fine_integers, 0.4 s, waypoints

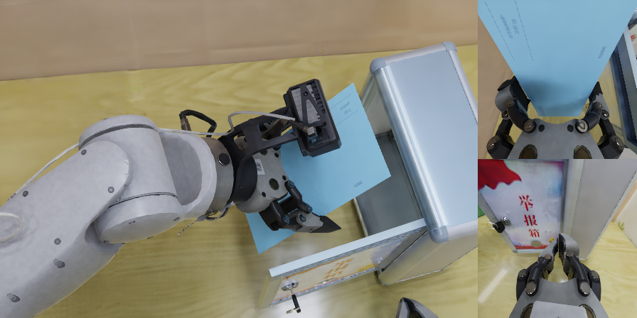R 303 -198 137, 97 25 0, 25 -97 0, 0. L 438 -93 232, 20 -77 -61, -96 -26 2, 118. Camera 190 2 1023, 32 -1 -95, -3 -100 0
30254,-19765,13725,-20873,-2665,-20868,0,43764,-9282,23154,19253,-14583,9315,11769

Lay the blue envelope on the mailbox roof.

30398,-15653,12950,-20802,-2743,-20807,0,44072,-11584,30758,21218,-15549,7638,11100
